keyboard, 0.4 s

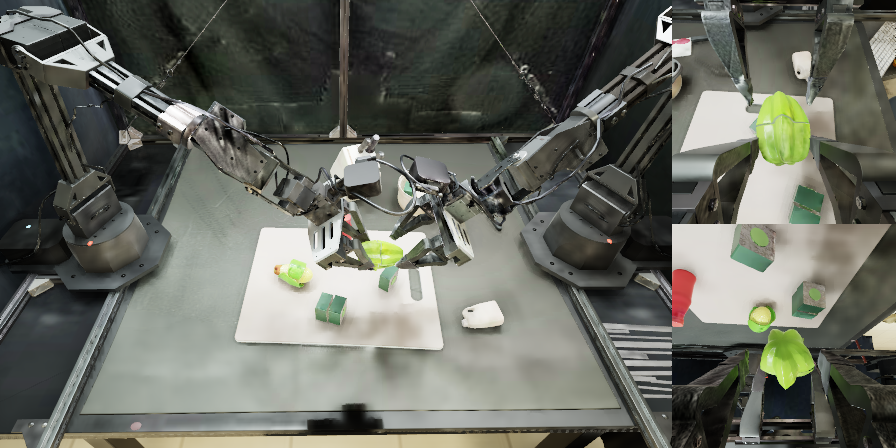R 103 484 438, -74 67 -1, 3 2 -100, 54. L 50 486 433, 69 72 2, 3 0 -100, 43. Camera 626, 0 70 72, 100 0 0

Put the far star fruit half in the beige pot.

R> a16 f1 k1 q1 L> x43
